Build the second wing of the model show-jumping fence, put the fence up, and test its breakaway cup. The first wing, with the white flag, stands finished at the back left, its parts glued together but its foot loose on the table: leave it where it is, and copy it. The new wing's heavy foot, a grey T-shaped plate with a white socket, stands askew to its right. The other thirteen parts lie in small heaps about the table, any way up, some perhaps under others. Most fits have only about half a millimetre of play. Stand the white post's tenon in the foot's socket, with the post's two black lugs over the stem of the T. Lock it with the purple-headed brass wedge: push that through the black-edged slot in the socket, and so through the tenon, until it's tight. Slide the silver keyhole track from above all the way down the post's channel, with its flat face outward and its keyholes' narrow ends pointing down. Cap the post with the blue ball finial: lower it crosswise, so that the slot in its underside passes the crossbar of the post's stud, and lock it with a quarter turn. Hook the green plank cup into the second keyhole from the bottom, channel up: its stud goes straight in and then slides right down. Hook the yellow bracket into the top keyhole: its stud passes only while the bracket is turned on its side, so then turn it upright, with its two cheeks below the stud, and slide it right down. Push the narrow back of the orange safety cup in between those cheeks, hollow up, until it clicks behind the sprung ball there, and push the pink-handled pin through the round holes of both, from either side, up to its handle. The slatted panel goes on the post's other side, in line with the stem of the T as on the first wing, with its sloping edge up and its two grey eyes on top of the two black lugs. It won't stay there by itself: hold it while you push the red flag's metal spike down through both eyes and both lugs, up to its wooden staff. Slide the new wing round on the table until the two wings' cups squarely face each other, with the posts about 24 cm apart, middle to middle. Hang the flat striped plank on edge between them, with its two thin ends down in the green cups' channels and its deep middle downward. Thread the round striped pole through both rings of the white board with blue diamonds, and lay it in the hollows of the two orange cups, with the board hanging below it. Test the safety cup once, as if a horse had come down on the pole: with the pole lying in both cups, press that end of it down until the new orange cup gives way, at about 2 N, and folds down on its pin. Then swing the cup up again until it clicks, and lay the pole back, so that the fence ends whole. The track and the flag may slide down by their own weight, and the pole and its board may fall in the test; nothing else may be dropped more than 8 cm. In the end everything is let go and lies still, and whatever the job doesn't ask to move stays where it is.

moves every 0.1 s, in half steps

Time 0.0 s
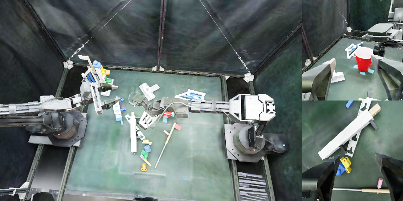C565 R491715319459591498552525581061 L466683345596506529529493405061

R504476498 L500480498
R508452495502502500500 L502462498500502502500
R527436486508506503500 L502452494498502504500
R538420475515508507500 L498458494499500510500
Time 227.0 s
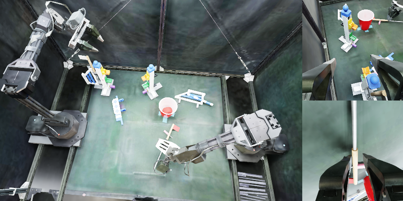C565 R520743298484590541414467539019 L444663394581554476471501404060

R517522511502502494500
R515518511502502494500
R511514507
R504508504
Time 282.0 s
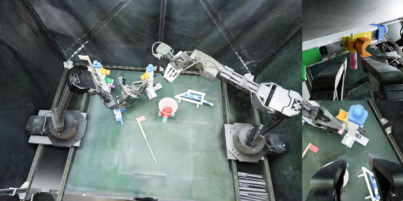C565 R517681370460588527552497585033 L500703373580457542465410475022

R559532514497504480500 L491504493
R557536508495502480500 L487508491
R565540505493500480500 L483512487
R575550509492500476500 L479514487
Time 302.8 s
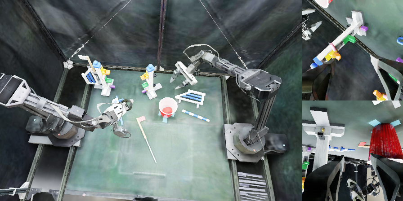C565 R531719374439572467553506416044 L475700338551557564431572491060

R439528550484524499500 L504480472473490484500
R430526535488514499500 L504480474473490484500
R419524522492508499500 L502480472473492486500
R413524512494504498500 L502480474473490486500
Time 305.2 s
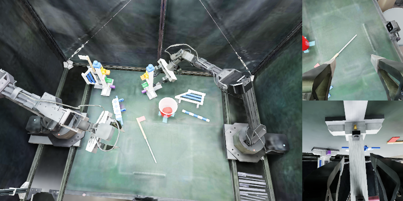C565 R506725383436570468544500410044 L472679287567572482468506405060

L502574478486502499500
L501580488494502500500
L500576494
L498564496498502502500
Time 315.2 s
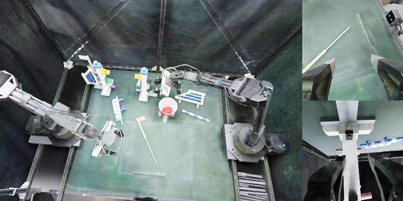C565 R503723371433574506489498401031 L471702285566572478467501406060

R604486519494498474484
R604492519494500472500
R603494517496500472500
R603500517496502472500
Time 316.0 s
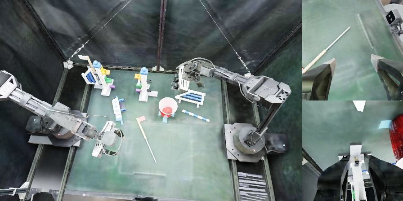C565 R533723373460592499489494401022 L471702285566572478467501406060

R604500519498510470500
R601500515498510472500
R603500515498512472500
R605498517498514470500
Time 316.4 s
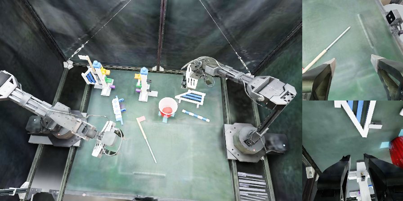C565 R548723375476597499484495401022 L471702285566572478467501406060

R603502515498514470500
R599512513500514472500
R591518512500514476500
R579520510500512478500
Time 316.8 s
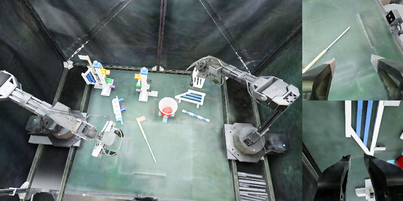C565 R561725376491600499477497403022 L471702285566572478467501406060

R569518507499512482500
R550512504499508488500
R536518503499506492500
R526524504500506496500
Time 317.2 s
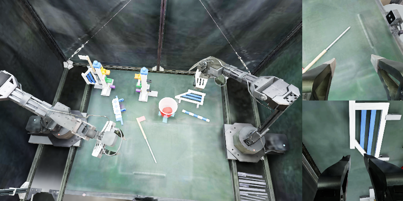C565 R566727376497600499475499403022 L471702285566572478467501406060

R524526502500506498500
R522528502498506496500
R524530502498504496500
R524530500498504496500
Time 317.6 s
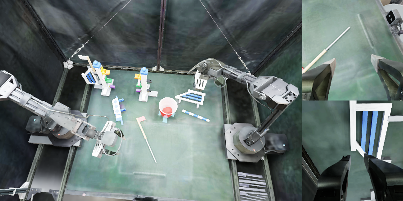C565 R567730376497600500475499403022 L471702285566572478467501406060

R524530500498504496500
R524528500496506496500
R522520500498504496500
R520516501498504496500
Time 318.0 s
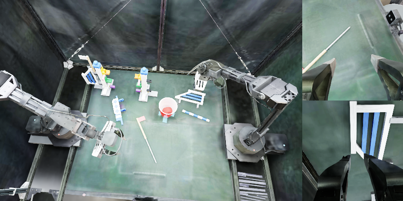C565 R567732376497600500475499403022 L471702285566572478467501406060

R522514500498504496500
R522514500498504496500
R522514500498504496500
R520512501496504496500
R514508503
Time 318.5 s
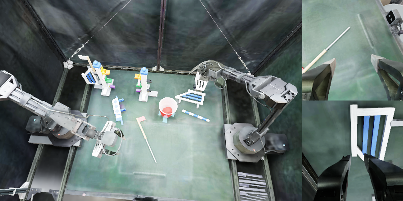C565 R568733376498600500474499404022 L471702285566572478467501406060

R512506501
R506504500
hold
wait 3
R500514500
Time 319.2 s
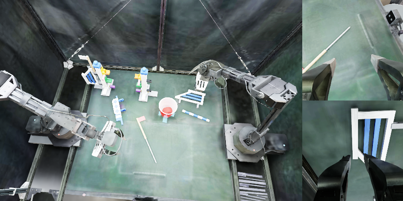C565 R569734376498600499473498404022 L471702285566572478467501406060

R500530500
R502550500
R500558500
R498548500
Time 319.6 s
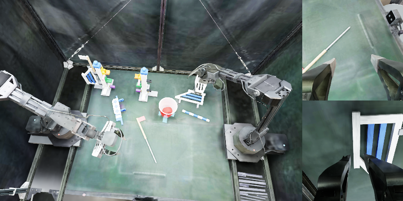C565 R570742376499600499472498404022 L471702285566572478467501406060

R498536498
R498520498
R498512496
R496506498
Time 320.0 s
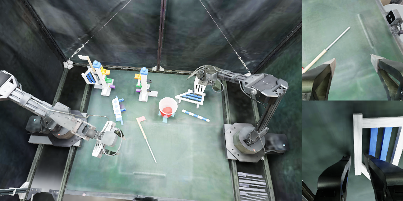C565 R570745376499600499472498404022 L471702285566572478467501406060

R496506496
R496504496
R496502498
R498502496
R496500496
R498502494
R496500498
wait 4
R498500498500500500494
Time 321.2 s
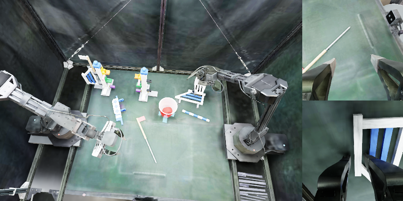C565 R570746376499600499472498404021 L471702285566572478467501406060

R498500498500500500494
hold
hold
hold
hold
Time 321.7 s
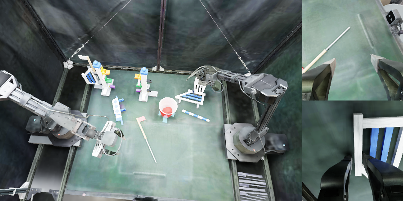C565 R570746376498600499472499404017 L471702285566572478467501406060

R498500500500500500483
R500500498500500500484
R502500500500500500489
R502500502500500500489
R502500502500500500489
R502492502
R502484504
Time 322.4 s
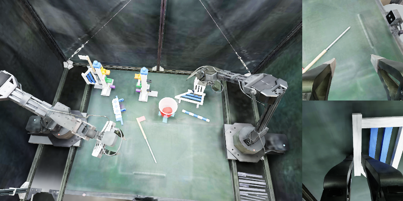C565 R570746376499600499473498404012 L471702285566572478467501406060

R504470502
R500454506
R499442510
R495436514506502504490
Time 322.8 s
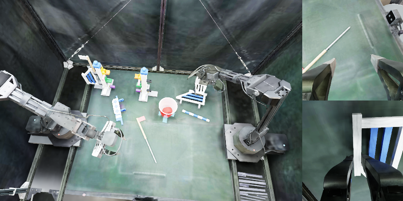C565 R571741374500600496473496404012 L471702285566572478467501406060

R495450518506502504490
R495466516506502504490
R495478518506502504490
R495480518506502504490
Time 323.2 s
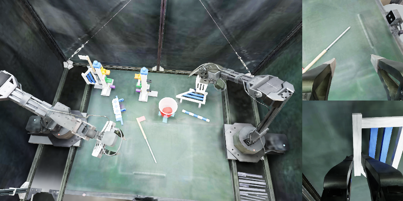C565 R570739374500600496473496404012 L471702285566572478467501406060

R495480518506502504490
R497480518506502504490
R499486514
R499490512
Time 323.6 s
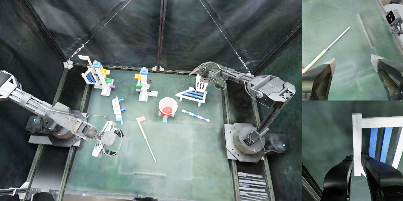C565 R570737376498600498473498404012 L471702285566572478467501406060

R500496506
hold
hold
hold
R498472506
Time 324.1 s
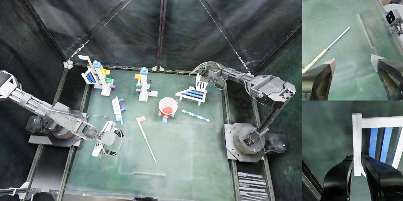C565 R570736376498600499472498404012 L471702285566572478467501406060

R495446508
R491424509
R490418505
R490416503500498502490
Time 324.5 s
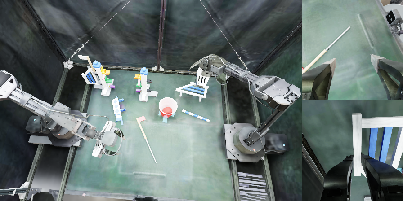C565 R568723378498600499472499404012 L471702285566572478467501406060

R490442503
R464442497505494510490 L494478494496502498500
R433430493507492520490 L487454489494504494500
R413436486510488525490 L496446472487508489461
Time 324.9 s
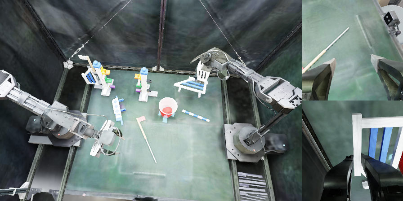C565 R562712379491600502473500404012 L470698284567570475466499406053

R404454481510486525490 L511448453481510485461
R404470479510486525490 L520454442479512483475
R431482485507488518490 L515466457485508487494
R431484483507490520490 L517470459485506487500
